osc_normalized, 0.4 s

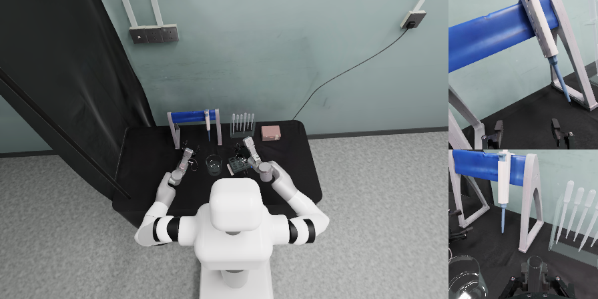R 515 -37 183, 79 51 -34, 54 -84 0, 17. L 578 240 108, 96 -25 -9, -27 -92 -30, 70. Camera -200 8 1322, 52 2 -85, 1 -100 -2

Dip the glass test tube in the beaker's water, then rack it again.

[0.011, 0.008, -0.061, -0.018, 0.020, 0.000, 1.00, 0.000, 0.000, 0.000, 0.000, 0.000, 0.000, -1.00]
